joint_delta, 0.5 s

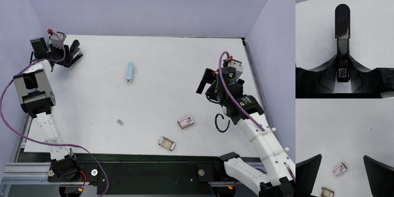R joints 18 56 55 -37 18 29, 286 -255 219, 81 -8 -58, -23 -95 -20, 94. L joints 18 128 92 0 35 19, 571 409 74, 81 -32 -49, -35 -94 4, 23. Camera -175 12 948, 49 -1 -87, 0 -100 1

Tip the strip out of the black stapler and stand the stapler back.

L507509494468487551477
